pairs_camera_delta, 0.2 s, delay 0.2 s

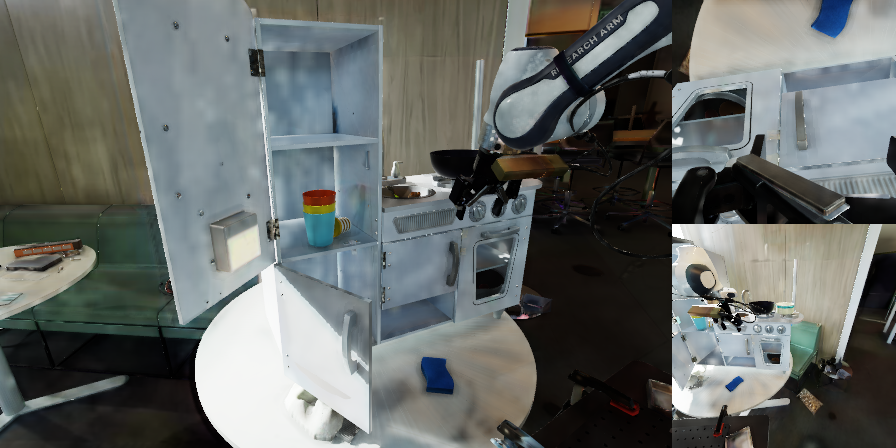R 319 -17 776, -2 81 59, -98 10 -18, 88. Camera 218, -3 -95 -31

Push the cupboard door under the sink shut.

done
